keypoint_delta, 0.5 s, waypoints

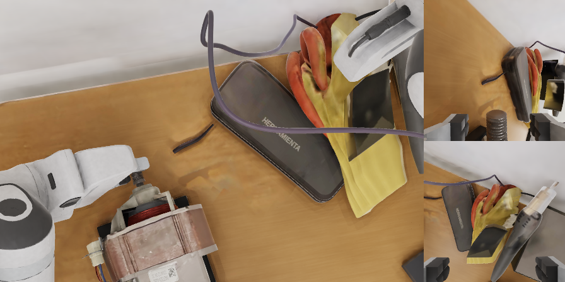R 222 605 248, 2 100 -2, 83 -1 56, 78. L -123 830 124, 79 53 29, 51 -85 17, 56. Camera 913, 0 98 20, 100 0 0

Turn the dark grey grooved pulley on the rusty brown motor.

L473415497500527499452543481
